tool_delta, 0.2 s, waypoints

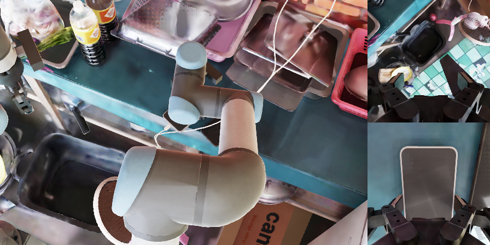R 18 1230 616, 0 100 0, 69 0 -72, 77. L -380 951 510, -1 100 -1, 45 0 -89, 85. Camera 1253, 0 91 42, 100 0 0

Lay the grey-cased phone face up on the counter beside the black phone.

R502501504500500500460
